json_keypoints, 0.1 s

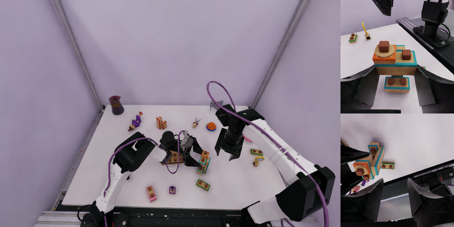R 233 -219 197, 18 -10 -98, -44 -90 1, 48. L 251 -135 116, -43 -90 10, -90 43 -3, 63. Camera -126 16 825, 70 2 -71, 2 -100 -1
{"right": {"points": [211.9, -207.4, 314.5, 248.4, -188.6, 196.8, 218.4, -249.2, 197.2]}, "left": {"points": [302.4, -27.6, 103.8, 213.2, -117.2, 114.9, 288.1, -153.0, 117.0]}}

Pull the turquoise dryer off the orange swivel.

{"right": {"points": [227.6, -173.5, 312.4, 264.4, -154.7, 194.9, 235.1, -214.4, 195.0]}, "left": {"points": [301.4, -26.3, 88.5, 231.2, -125.2, 99.5, 269.0, -143.3, 98.3]}}
